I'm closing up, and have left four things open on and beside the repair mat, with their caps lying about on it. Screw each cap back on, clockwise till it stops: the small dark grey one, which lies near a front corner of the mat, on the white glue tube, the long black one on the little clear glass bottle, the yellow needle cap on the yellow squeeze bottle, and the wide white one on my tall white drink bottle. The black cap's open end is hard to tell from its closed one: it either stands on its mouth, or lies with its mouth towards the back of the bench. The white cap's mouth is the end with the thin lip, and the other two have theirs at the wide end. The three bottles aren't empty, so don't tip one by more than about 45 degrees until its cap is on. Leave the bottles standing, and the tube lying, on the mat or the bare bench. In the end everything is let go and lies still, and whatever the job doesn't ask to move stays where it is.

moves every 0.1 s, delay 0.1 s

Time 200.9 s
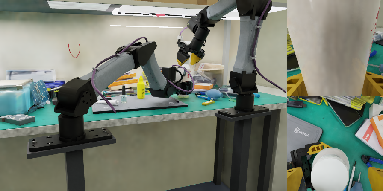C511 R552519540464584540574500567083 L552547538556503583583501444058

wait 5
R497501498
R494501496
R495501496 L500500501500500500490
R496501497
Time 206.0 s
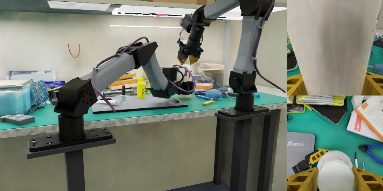C511 R552518538481584550592498539039 L554547537557502582582499443058

R496494504 L497501502
R496494504 L497501502
R496494504502500503500 L498501502500499501490
R496494504502500502500 L498502502
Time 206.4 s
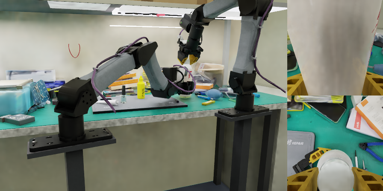C511 R552518538482586548592498538039 L554546537557502582582500443058

R496495504502500502500 L497502502499499501504
R496496504502500502500 L498503501
R497496504502500502500 L498504501
R497497504 L498503501499500501490
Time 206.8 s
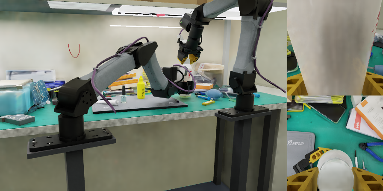C511 R552518538482586548593498538039 L554546537557501582582500443058

R497496504 L498503501
R497497504 L498503501499500501504
R497497504 L498504501
R497497503 L499504500
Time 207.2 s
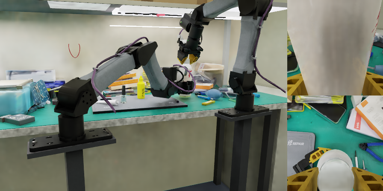C511 R552518538481586548593499538039 L554546537557501582582500443058

R498497503 L500503500499500501490
R498497503 L500503500
R498497502 L500503499499500500504
R499497502 L501503499
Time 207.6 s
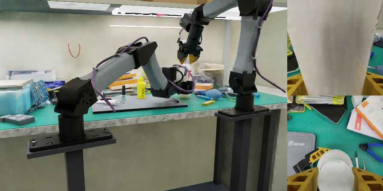C511 R551518538481585548592499538039 L553546538556501583583501443058

R499497502 L501504499
R499497502 L501503499499500500490
R499497502 L501503499
R499497502 L501503499499500501504
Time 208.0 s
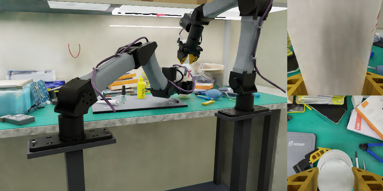C511 R551518538481585548593499538039 L553546538556501583583501444058

R499498502 L501504499
R499498502 L501503499
R499498502 L501503499499500500490
R499498502 L501504499
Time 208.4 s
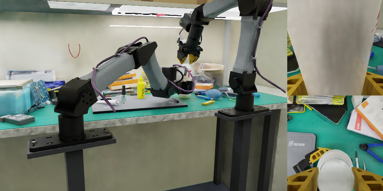C511 R551518538481585549593499538039 L553546538556501583583501444058

R499498502 L501503499499501501504
R499498502 L501503499
R499498501 L501503499
R499498501 L501504499499501500490
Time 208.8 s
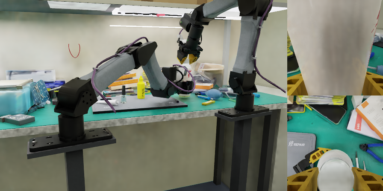C511 R551518538481585549593499538039 L553546538556501583583501444058

R500501502 L501504499
R499504501 L501505499499501500504
R500507501 L501505499
R500511501 L501506499
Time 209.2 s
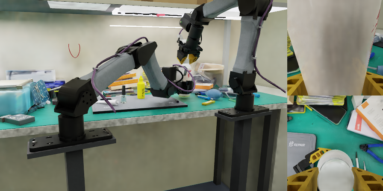C511 R551517538480585549592499538039 L553546538556501583583501444058

R500511501 L502507498499501501490
R501511500500508500500 L502506498
R502511499500516499500 L503506498499501500504
R503511499499523499500 L503506498
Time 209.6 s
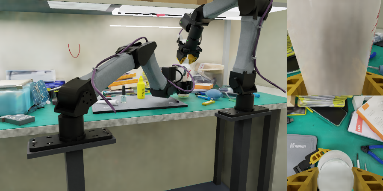C511 R550518539480584550593500537039 L552546538556501583583501444058

R504512499499529499500 L503506498
R506513497497532500500 L502506498499501501490
R507512496496533500490 L502505498
R508512494495533500490 L502504498500500501504
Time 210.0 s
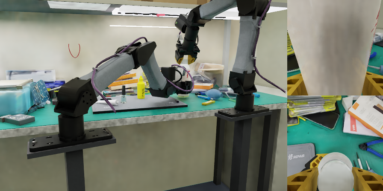C511 R550518541490582556599500517040 L552546539556502583583499444058

R509511491495534499490 L504503497
R510511489495534499504 L504502497501501501490
R510511488494534498500 L504502497
R510511486494532498500 L505501496501501500504
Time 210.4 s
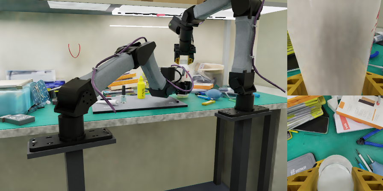C511 R550518542504582557599503488039 L551547539555503584584500445058

R509511485494532497500 L505501496
R509512484494531497500 L505501496501502500490
R508512483494532497490 L505501496
R507512482494531497490 L505501496
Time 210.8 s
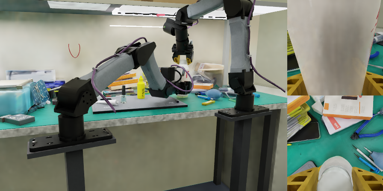C511 R551518543519583553592504461040 L551547539555503584584500445058

R506511481494531497504 L505501496500502500504
R505512481494531498500 L505501496
R504512480493530498500 L506501496500502500490
R504512479492521496500 L507501495500503500490
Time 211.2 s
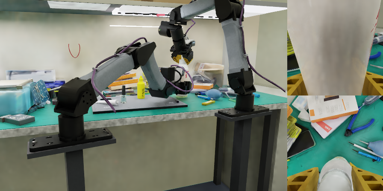C511 R551518543531583545577506436039 L550547540553502585585500447058

R504512479493513495500 L508501495500504501490
R504512479493507495500 L508502494500504501504
R503512479493504494500 L508501494500504501500
R502512480492502493500 L509501494500504501490
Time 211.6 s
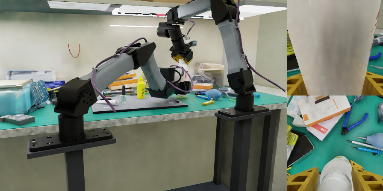C511 R552518543535584541567508426039 L550547540553502585585499447058

R502512480491500493500 L508501495500503501490
R502512480491499493500 L507502495500503501490
R502513481490498493500 L507502495500503502504
R502513481490498493500 L507501495500503502500
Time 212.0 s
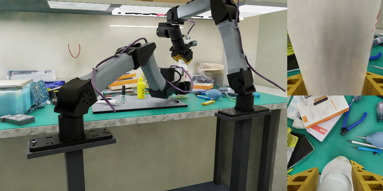C511 R552518542536583542565509424039 L550547540553501585585499447058

R502513481490498493500 L507501495499503502490
R502513481490497493500 L507502495499503502490
R502513481490497493500 L507502495499503502490
R502513481490497493500 L507501495499503501504
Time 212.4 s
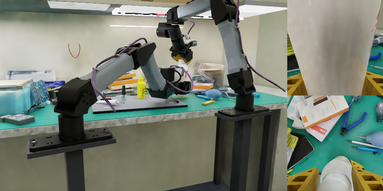C511 R552518542536583542564510424039 L550547540553501585585499447058

R502513481490497493500 L507501495499503502500
R502513481490497493500 L507502495499503502490
R502513481490497493500 L507502495499503502490
R500500500500500500500 L500500500500500500490
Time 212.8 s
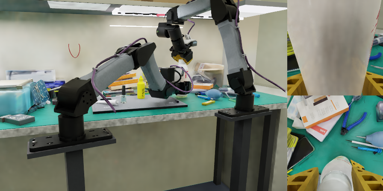C511 R552518542536583542564510424039 L550547540553501585585499447058

L500500500500500500504
hold
L501500499500501500490
R500501499500500500539
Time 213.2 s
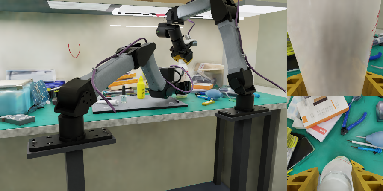C511 R552518542536583542564510424039 L550547540553501585585499447058

R500500499500500500539
R504503495496497496523
R511508487491495491500 L501500500500501500504
R511508487491495491500
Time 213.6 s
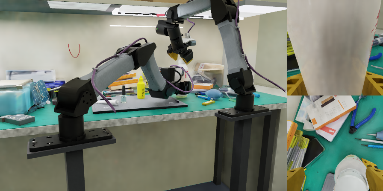C511 R549516546532583547560521423078 L550547540552501585585499448058

R511508487491495491500 L501500500500501500490
R508495480497496493500 L501501500
R505481474503496496500 L501503500
R503470469508497498500 L501503500500501500504
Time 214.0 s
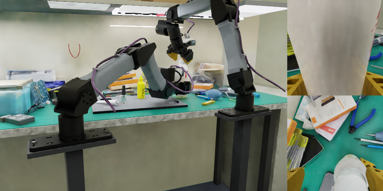C511 R548516544531583547563519424078 L550547540552501585585501448058

R505461469513499500500 L500503500
R512461472515503500500 L499503501498500497490
R516469476514505499500 L499503501498500496490
R519472476513505499500 L499502501498500496490
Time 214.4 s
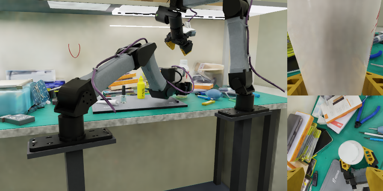C511 R543502535520578560564536432078 L550547540553501585585504447058

R521472475514504499500 L499502501498500496504
R522472475514504499500 L499502501498500496500
R526481482509500493494 L499502501498500496490
R529493490503497485494 L499502501497500497490
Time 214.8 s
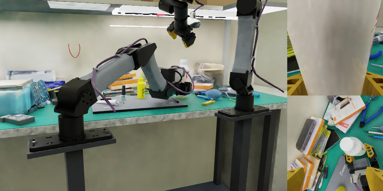C511 R544491527512570570561551439076 L550547540553501585585504447058

R528510499495494477495 L499502501497500497490
R524521505490491472500 L499502501497500497490
R522525507487489469500 L499502501497501497490
R519529506484487468500 L499503501498501498504
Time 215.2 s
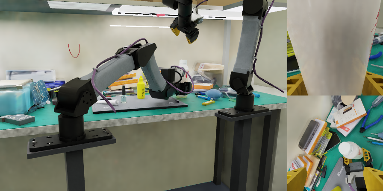C511 R547488526513568572569546445071 L550547540552500585585502448058

R514530502482484467500 L500503501
R512527499481483468500 L500503500498501499490
R512525496484486473500 L500503500
R513523494487490478500 L500503500
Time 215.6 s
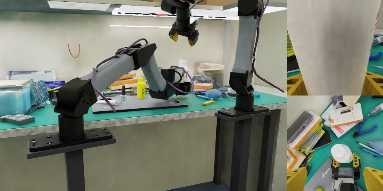C511 R547494528516572568584526453071 L550547540552500585585501448058

R514523493489494481500 L500503500
R515525493490496482500 L500503500
R515527493490497483500 L500503500
R515529493490498483500 L500503500
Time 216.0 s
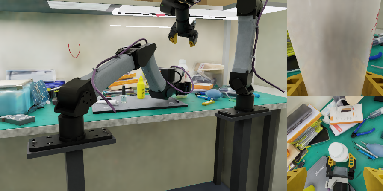C511 R547495528516573566589518459071 L550547540552500585585501448058

R514528493490498484500 L501503500
R513527493490498484500 L501503500
R513524494491498485500 L501503500
R513522494492499486500 L501503500499501500504
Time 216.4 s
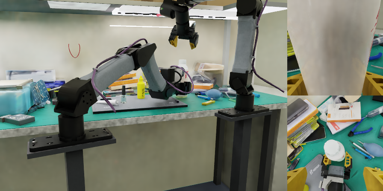C511 R548498527518574564591513460071 L550547540552500585585500448058

R513520494492499487500 L501503500
R512519495493500488500 L501503500499501500490
R512518495493500488500 L501503500
R513518495493500488500 L501503500
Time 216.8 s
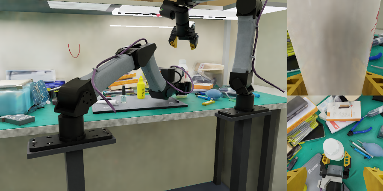C511 R548499527518575564591511461071 L550547540552500585585500448058

R512515496494500489500 L500503500
R511510496496501491500 L501503500
R509503498498501494500 L500503500
R507500499500501496500 L500503500
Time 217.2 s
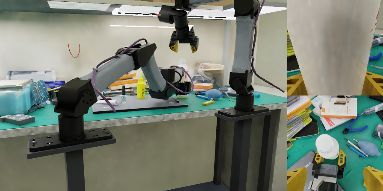C511 R549503526523577560592503461071 L550547540552500585585500448058

R505499501 L501503500
R503499501 L501503500
R501499501 L501503500499501500504
L501503500
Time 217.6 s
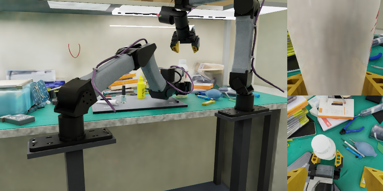C511 R550503525525576559592500461071 L550547540552500585585500448058

L500503500499501500490
L500503500
L500503500
L501502499499501501535
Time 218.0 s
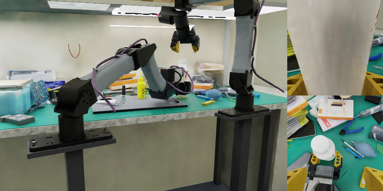C511 R551503526526576560592500461071 L550547540552500585585500448058

L501501500499501501535
L499497501501500501522
L494477506506497500500
L493477506505497500500
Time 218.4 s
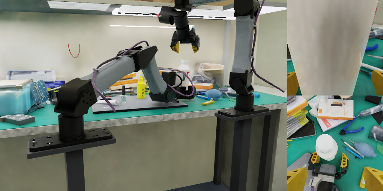C511 R551503526526576560592500461071 L552553538555505583583497445091

L493477506506497500500
L487470496506497500500
L481464486505497500500
L475458477505497500500
L473450475506496499500
